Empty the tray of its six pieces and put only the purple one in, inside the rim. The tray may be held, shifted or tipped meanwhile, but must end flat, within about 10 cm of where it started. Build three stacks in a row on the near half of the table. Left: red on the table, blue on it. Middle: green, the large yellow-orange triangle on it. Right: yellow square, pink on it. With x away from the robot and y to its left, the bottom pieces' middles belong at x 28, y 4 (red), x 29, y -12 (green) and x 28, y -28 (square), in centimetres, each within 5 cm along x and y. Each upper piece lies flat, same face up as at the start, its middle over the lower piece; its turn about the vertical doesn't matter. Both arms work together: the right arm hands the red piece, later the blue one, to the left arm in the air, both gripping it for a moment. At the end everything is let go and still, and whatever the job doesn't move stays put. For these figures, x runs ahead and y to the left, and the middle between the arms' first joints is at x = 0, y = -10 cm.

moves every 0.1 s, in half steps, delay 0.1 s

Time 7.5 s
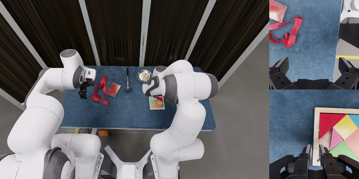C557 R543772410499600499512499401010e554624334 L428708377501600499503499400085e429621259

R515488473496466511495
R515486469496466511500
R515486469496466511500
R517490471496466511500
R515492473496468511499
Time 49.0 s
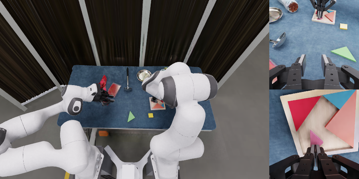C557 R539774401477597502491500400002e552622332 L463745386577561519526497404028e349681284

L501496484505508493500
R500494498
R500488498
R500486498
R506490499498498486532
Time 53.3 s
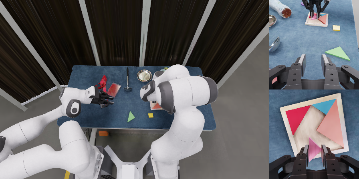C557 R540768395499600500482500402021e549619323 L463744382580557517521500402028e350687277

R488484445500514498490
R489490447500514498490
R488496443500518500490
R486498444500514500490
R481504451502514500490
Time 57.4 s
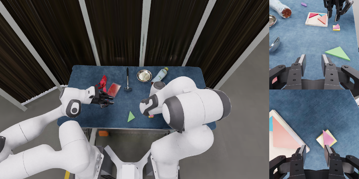C557 R539766378500600500440500420023e552615309 L463744382580557517521500402028e350687277

R537496548498510500477
R537498556500512500487
R538500562500512500500
R537504558500512500500
R533504549498512500500
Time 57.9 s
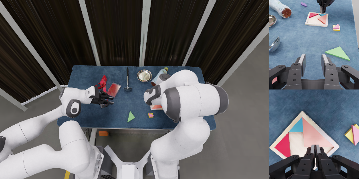C557 R547765391500600500432500426001e552616316 L463744382580557517521500402028e350687277

R530504545498510500500
R523504537500506500499
R512502520
R513506514500504500499
R513508516500506500499
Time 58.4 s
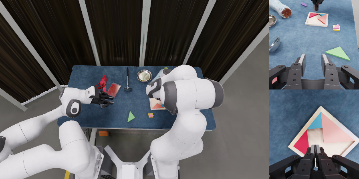C557 R553767399500600500427500431001e552618323 L463744382580557517521500402028e350687277

R514510520500506500499
R511508516500504500499
R510504512502504500499
R510504512502504500499
R510506512500504500499
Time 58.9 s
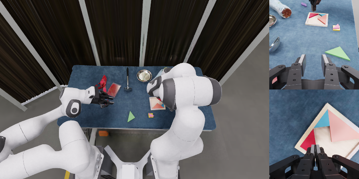C557 R555768403500600500424500435001e552620327 L463744382580557517521500402028e350687277

R508508513500504500499
R508504509
R504500501
hold
hold
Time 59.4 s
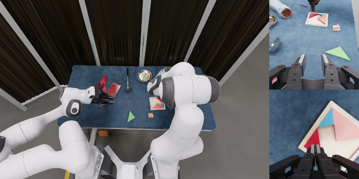C557 R556770405500600500423500436001e552621329 L463744382580557517521500402028e350687277

hold
hold
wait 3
R502514500
R502528500
R502530502
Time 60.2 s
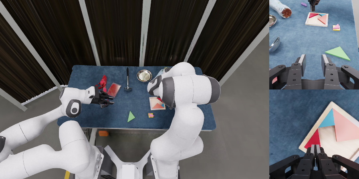C557 R557771404500600500423500436001e552621329 L463744382580557517521500402028e350687277

R499522504
R497508505
R498508502
R498508502
R498508502
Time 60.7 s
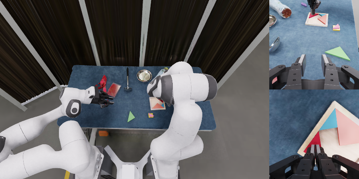C557 R557775404500600500423500436001e551623333 L463744382580557517521500402028e350687277

R491504496500496500499
R484504491500492500499
R477504486500484500499
R477504486498478500499
R482504489498474500499
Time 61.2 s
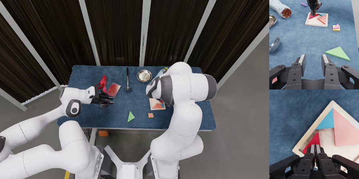C557 R554775403500600500429500430001e551623333 L463744382580557517521500402028e350687277

R484504491498468500499
R484504493498466500499
R486504492500466500499
R489504494500466500499
R489504494500468500499
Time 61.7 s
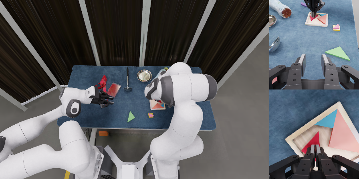C557 R551775402500600500453500412001e551623332 L463744382580557517521500402028e350687277

R491504494498468500499
R491504496498466500499
R491504496498466500499
R491504496498466500499
R491504497498466500499
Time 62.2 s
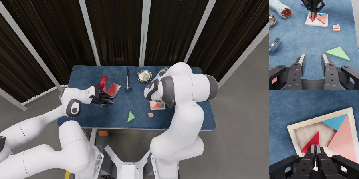C557 R549775401500600500483500401001e552622332 L463744382580557517521500402028e350687277

R493504497498466500499
R496504499498482500499
R498504498
R498496498
R498486498
